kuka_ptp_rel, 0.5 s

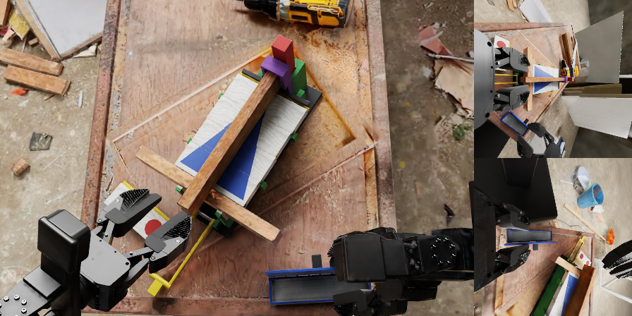R joints -16 -69 58 -144 -34 48 8, 219 -89 62, 15 56 -82, 97 -25 1, 39. L joints -28 78 -58 -137 62 21 9, 368 100 169, 52 -63 -58, -77 -63 0, 36. Camera 141 -52 849, 36 5 -93, -29 -94 -17

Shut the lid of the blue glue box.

R: PTP_REL {A1 1.25, A2 -0.08, A3 0.92, A4 -1.02, A5 0.54, A6 0.06, A7 -1.66}
R: GRIP(39.9)
L: PTP_REL {A1 8.29, A2 10.29, A3 -5.18, A4 2.06, A5 -7.99, A6 -19.80, A7 -3.07}
